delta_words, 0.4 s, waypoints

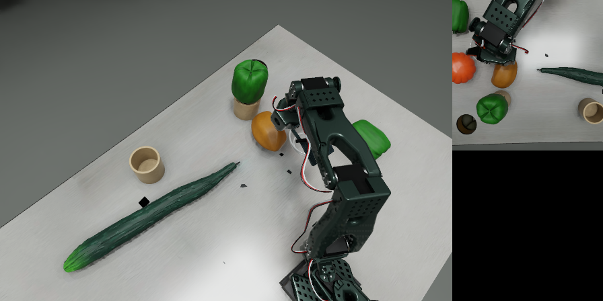R 121 460 294, -4 97 24, -85 9 -52, 78. Camera 553, 2 89 45, 100 -2 0

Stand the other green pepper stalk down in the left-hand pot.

R right 149 down 12 near 31 tipnear 4 ccw 4 tipright 8 open 7
